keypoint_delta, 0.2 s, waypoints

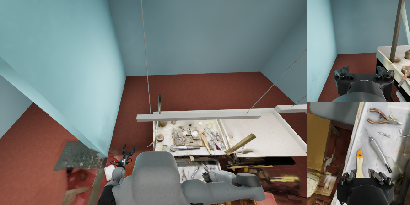R 480 1449 214, -1 100 8, -27 -8 96, 40. L -263 1135 456, 14 26 96, 99 -1 -14, 89. Camera 1300, -2 75 66, 100 3 0

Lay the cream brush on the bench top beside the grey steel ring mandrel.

R512503492500501498504499508
